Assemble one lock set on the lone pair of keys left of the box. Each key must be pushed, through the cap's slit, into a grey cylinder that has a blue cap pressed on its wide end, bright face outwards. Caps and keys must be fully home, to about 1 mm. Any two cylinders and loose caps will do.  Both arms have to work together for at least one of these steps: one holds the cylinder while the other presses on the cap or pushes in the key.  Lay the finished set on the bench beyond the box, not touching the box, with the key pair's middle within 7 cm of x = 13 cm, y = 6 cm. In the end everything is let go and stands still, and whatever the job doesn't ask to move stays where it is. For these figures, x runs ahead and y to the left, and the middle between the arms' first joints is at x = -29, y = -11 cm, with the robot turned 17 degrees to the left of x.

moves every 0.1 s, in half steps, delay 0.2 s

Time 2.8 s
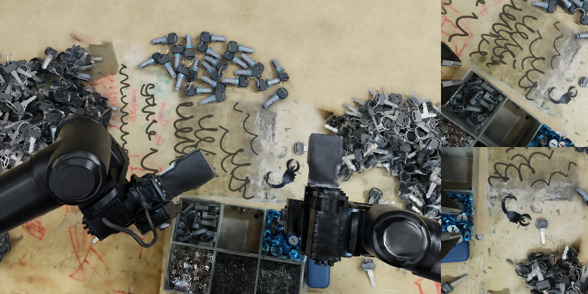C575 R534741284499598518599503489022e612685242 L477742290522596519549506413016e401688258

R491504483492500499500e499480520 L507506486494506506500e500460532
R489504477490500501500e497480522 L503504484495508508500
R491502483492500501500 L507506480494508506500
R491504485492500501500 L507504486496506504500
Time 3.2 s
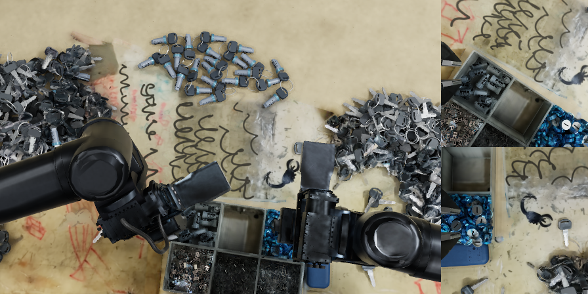C575 R531742279500600509599502488022e612682246 L479744284517598512543503410016e404683264

R491504487494500498500 L505504488494504504500e506468526
R493504486494500498500e497478522 L505504490496504504500e504460528
R491506485494500500500e500470526 L500502494498506506500
R497500492496500498500 L501502488496506504500
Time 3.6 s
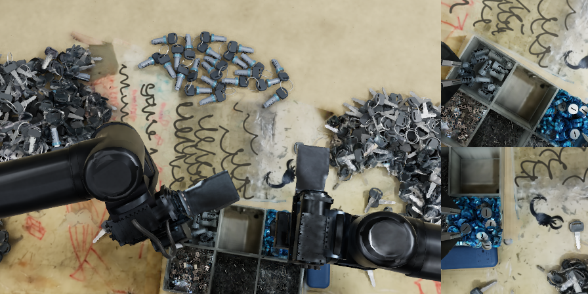C575 R530743275499600503599501487022e611681248 L481745281514599507540500408016e406680268

R497500492 L503502490
R496500496 L502502498e503480514
Re501486510 Le503480512
Re501486510 L498498504
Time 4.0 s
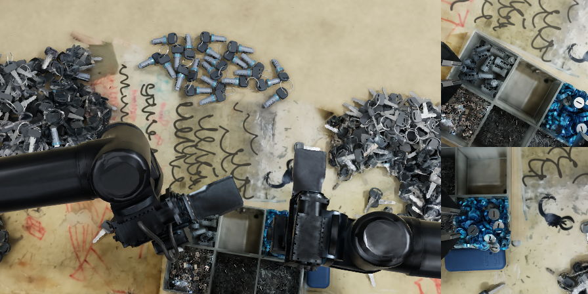C575 R529744273500600500599500487022e611678251 L481746279512599504537499407016e407677271

hold
hold
hold
hold
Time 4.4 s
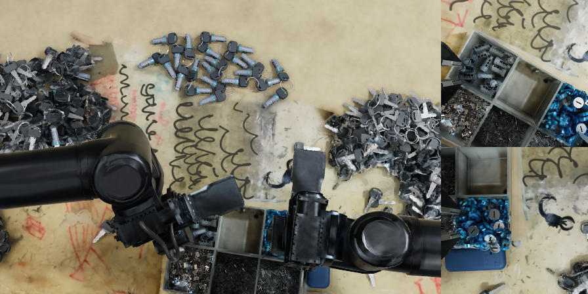C575 R529744273500600500599500487022e611676252 L481746279512599505537500407016e407675272

R508508499498508500500 L506512502492500504500
R518514501498514500500 L512524503485502509500
R520528501498514500500 L517534509479502511500
R516536501500512500500e508488499 L521540511475500512500e565484538
R512542497500508498500e501488508 L515542511483500509500e552482531
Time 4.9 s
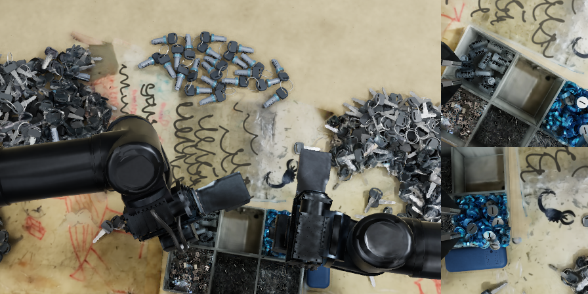C575 R530745274499600500598501481022e612676251 L483749279508600497536494407016e412675274

R512534503 L505534512494502506500
R506524504 L502526502496500504500
R502516500 L502522496e513488509
R502512498 L500522496e509480511
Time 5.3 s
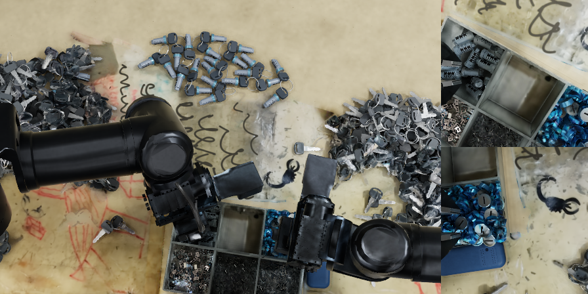C575 R532752274499600500597501476022e612675251 L486756281503599486537486408016e421674279

R502510498e499486512 L496516502
R502508500e497482516 L500514500
R502504506 L502514498
R500502504 L500516496e506486508
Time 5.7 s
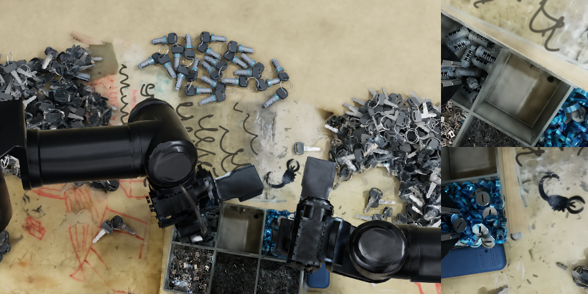C575 R532755273499600500597501476022e612675252 L486760280503599485537485408016e422673280

L500518496e507482510
L494510502
Re501486510 L498504500
Re501486510
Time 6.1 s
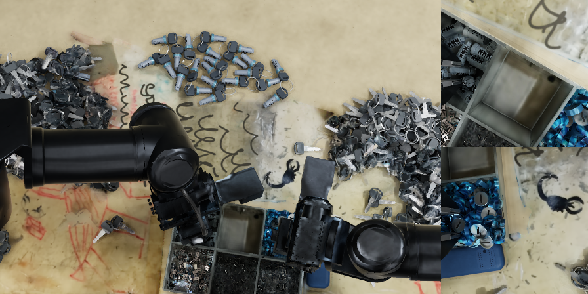C575 R532755273500600500597500477022e611674253 L486763279503599485537485408016e423671281

R502498504500498500478 L498502500500500500484
R500500500500498500478 L498502500500500500484
R502500500500500500485 L498502502500500502489
R502500500500502500485 L498502500500500502489
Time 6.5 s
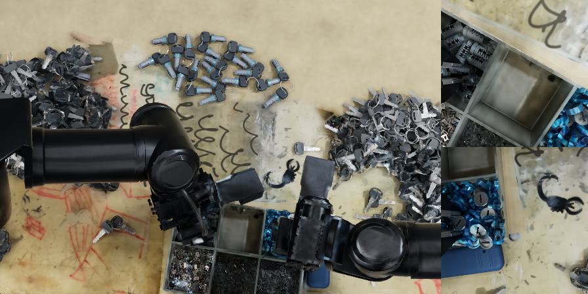C575 R532755273499600500597500477016e611673254 L486763279503599485537485408012e423671281

R500500500500500500485 L498502500500500500489
hold
hold
hold
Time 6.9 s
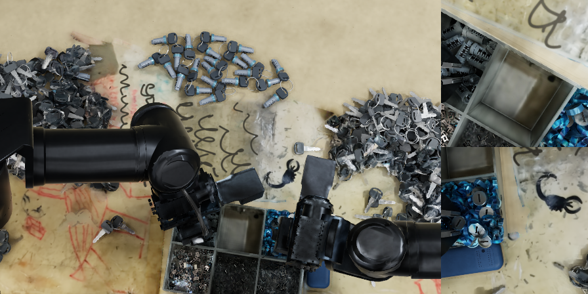C575 R532755274500600500597500477016e611672254 L486763279503599485537485408012e423671281

hold
R500484500 L498484502
R500466500 L498466506
R497448508510500501490 L501432514
R491438515518500501490 L503406520
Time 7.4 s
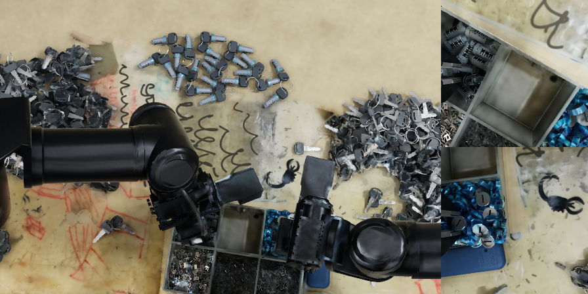C575 R532753273500600499597500477016e612672254 L486762279502599484537485408012e423670282

R483454515528498502490e501482508 L512420531500486494490e485436513
R479472519538496502490e495494510 L518444537497472488490e478450503
R479484509536494500490 L514464537495466488490
R474486506534494502490 L516472535495464486490
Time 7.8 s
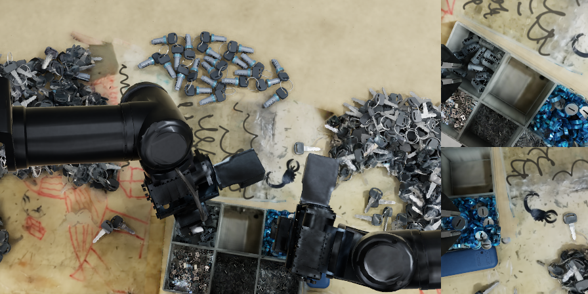C575 R530743277499599517597505478016e612669255 L487747282506598483543482412012e420661283

R474490504534494502490 L518474535495464486490
R476490502534494500490 L520472535493464486490
R476492502534494500490e473524514 L520474535493466486490
R474492504532496502490e473528512 L518474535495466486490
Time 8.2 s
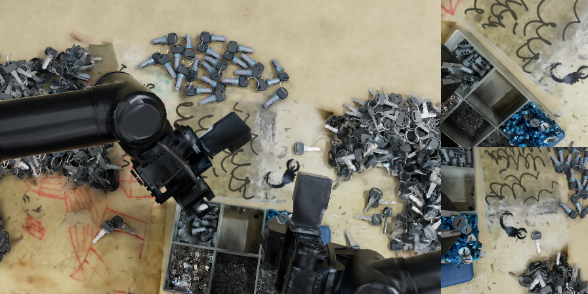C575 R525739281497589545598511484016e610673256 L490742288520596481562473426012e414658282

R476492508534496500490 L520474533495464486490
R476492508534496500490 L520474529493464486490
R482496505532500500490 L520474527493466486490
R490500505534504500490e492582410 L520474529493466486490
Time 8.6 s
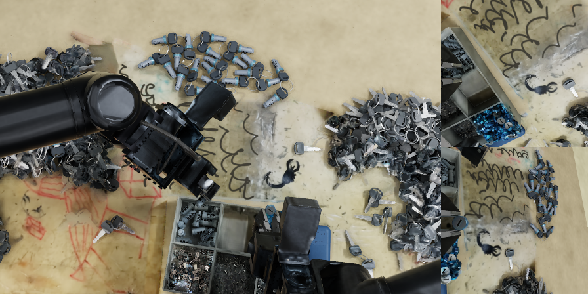C575 R519734284492573568599516494016e606681254 L494737295534593484576463446012e409658279

R486502501532500500490e486554443 L520474529493466486490
R480496503532498502490 L520474527493466486490
R478494507532498502490 L520474525493466484490
R477494509534496502490e480536461 L520474527493466484490e479520479
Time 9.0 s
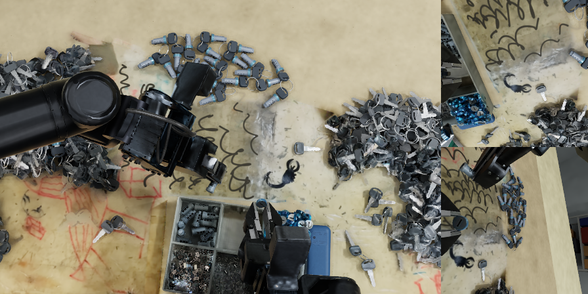C575 R515731287492551586599517500016e605696238 L498732302545588490583454469012e404659276

R477492509534496500490e479538453 L520474527493466486490
R482496507532500500490 L524474525493466486490
R479492511534498502490 L522472525493466486490
R477492515534496500490e472530470 L520472525493466484490
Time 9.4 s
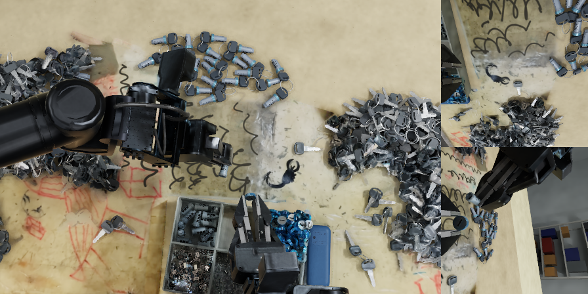C575 R510728290488525596598517507016e601702232 L501728308555583499583445494012e400662272

R486500507520498499490e482524463 L513482513495482490490
R499508510504502500490 L508492499
R497502520504502502490 L506494500
R496498524e489510487 L504494500e500512496
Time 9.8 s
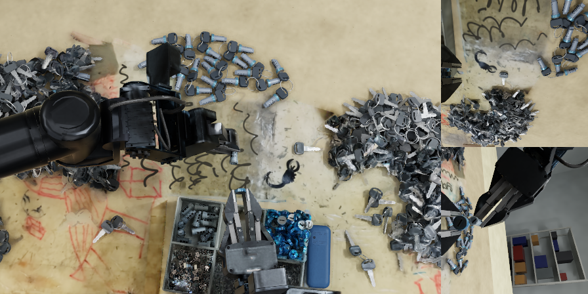C575 R507726292486506599598515513016e597707227 L504724312560579506579439511012e398664270

R495496520504500500490e491510483 L504494500e500514496
R501502514 L504498500
R501502514502502500490
R497500514
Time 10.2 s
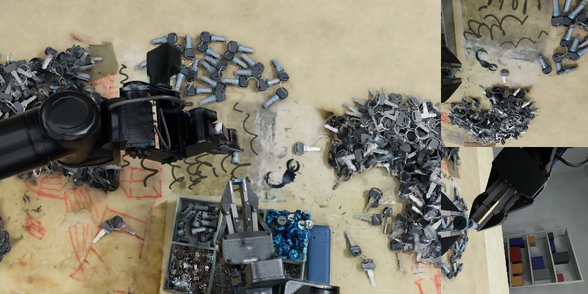C575 R506725296486504599598515513016e595708226 L504724312561579506578439511012e398665270

R497498516504500500490
R499496514e493508486
R501498508e495506484
R502504498
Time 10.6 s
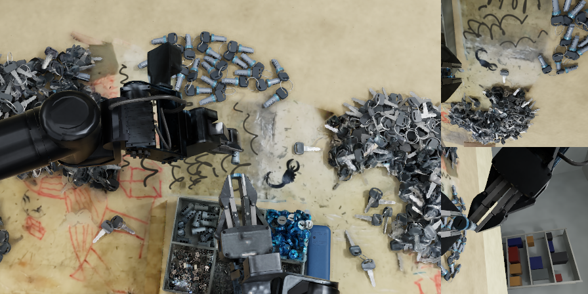C575 R505725299486502599598515514016e594709226 L505724312561579506578439511012e398665270

hold
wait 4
R500502502496504506490
R500502504493510512490
R498502504491512517490
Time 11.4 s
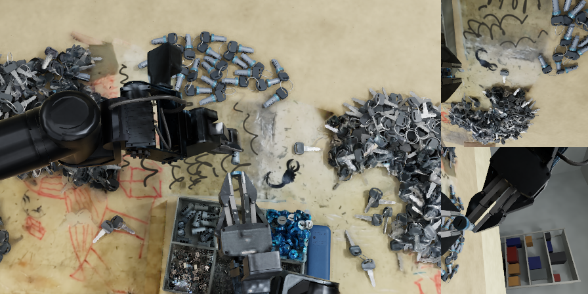C575 R505726300487502599598516513016e593710225 L505724312561579506578439511012e398666270

R496502504491512517490
R497504508495510510490e474518476
R497504510496504506490e478514475
R501508510
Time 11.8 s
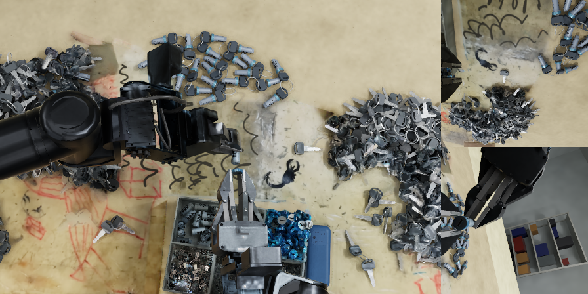C575 R505726301494506600597526504016e589712223 L505724312561579506578439511012e398666270

R499506512
R499504510
R501500512
R501500514e492504495
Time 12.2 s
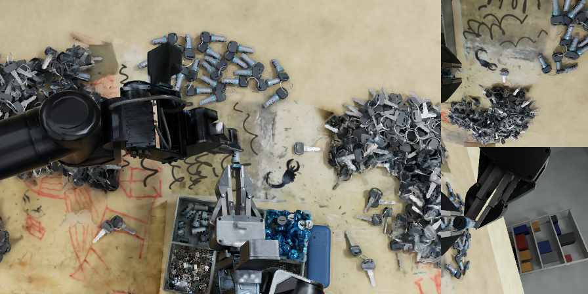C575 R504727303495508600596528502016e586714221 L505724312561579506578439511012e398666270

R501498514e491504491
R502500506
hold
hold
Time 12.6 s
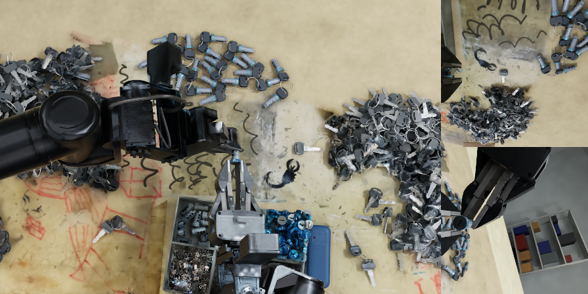C575 R504727305495507600596528502016e585714220 L504724312561579506578439511012e398666270

hold
R500500502500502500514
R500500502500502500507
hold
hold
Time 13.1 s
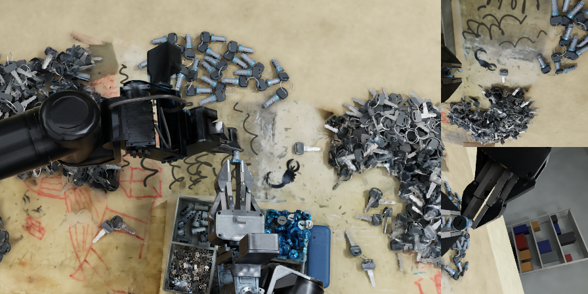C575 R504727305496508600596528502020e585714220 L505724312561579506578439511012e398666270

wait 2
R500498470
R502496440
R506504439491488491500 L498504502504508502490
R511508457483480481500 L498510502508518505490
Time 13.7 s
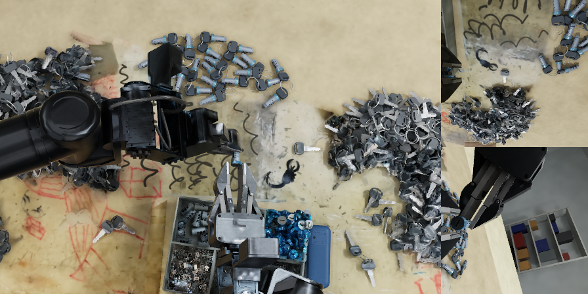C575 R505726302497506600596528501023e586714219 L505724312561579506578439511012e398666270

R519502479483478479500e564468494 L498516504510526507490
R517498491483476479500e560464502 L500518504510532507490
R522500497483478479500 L498520504512532507490
R520496499485478479500 L498518506513532509490
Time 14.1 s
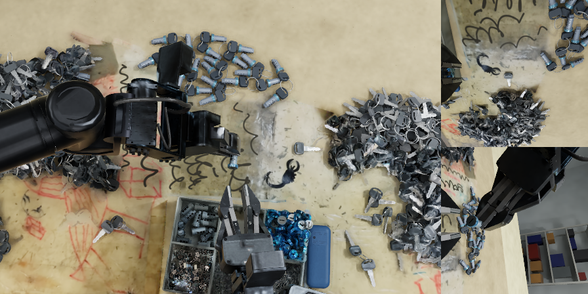C575 R506728294484520597598516513023e596709216 L504727311559581501581441495012e401665272

R520494499485478477500 L498518504513532509490
R520492499485476477500 L498518506512532507490e537500522
R520492503485476479500 L496518504513534509490
R520492505487478479500 L502516504512532507490
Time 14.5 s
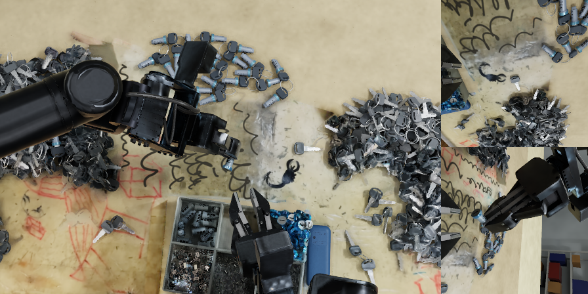C575 R509730292473538589596503528023e606701220 L504731311553585494580448470012e408663277

R520492503487478479500 L502516504512532507490
R518492503487478479500 L498518502513534509490
R520490505487478477500 L498518502513534509490
R518490505485476477500 L500516502510532507490
